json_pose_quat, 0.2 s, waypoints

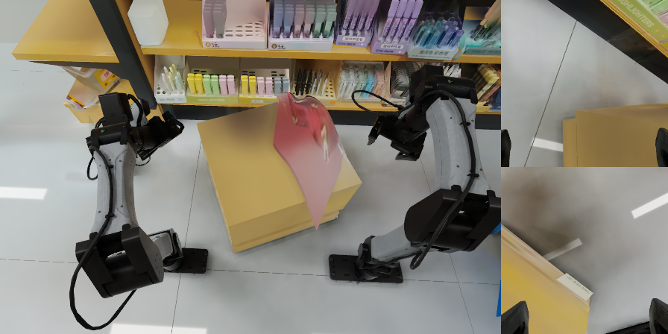R 271 -296 227, 15 8 -99, -46 -88 -14, 79. L 294 295 219, 63 -25 -73, 29 -80 53, 94. Camera -166 40 857, 50 3 -87, 5 -100 0
{"right": {"position": [0.271, -0.296, 0.227], "rotation": [0.057, -0.967, 0.241, -0.064], "gripper": 0.079}, "left": {"position": [0.294, 0.295, 0.219], "rotation": [0.216, 0.901, 0.234, 0.295], "gripper": 0.094}}

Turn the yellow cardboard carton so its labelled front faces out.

{"right": {"position": [0.256, -0.278, 0.198], "rotation": [0.071, -0.940, 0.331, 0.031], "gripper": 0.071}, "left": {"position": [0.304, 0.285, 0.216], "rotation": [0.318, 0.839, 0.290, 0.333], "gripper": 0.091}}
